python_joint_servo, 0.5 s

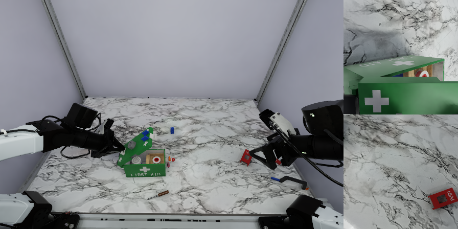R joints 34 37 53 -61 -2 -2, 161 -285 237, 57 43 -70, 60 -80 -1, 95. L joints -31 65 39 -25 24 -47, 223 184 136, 30 -65 -70, 1 -73 68, 5. Camera -175 -1 643, 76 0 -65, 1 -100 1
right.servo_j([0.600, 0.642, 0.928, -1.071, -0.042, -0.027])
right.gripper.move(0.095)
left.servo_j([-0.538, 1.138, 0.689, -0.428, 0.423, -0.821])
left.gripper.move(0.005)

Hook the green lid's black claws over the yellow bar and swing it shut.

left.servo_j([-0.748, 1.339, 0.955, -0.713, 0.082, -0.862])
left.gripper.move(0.000)
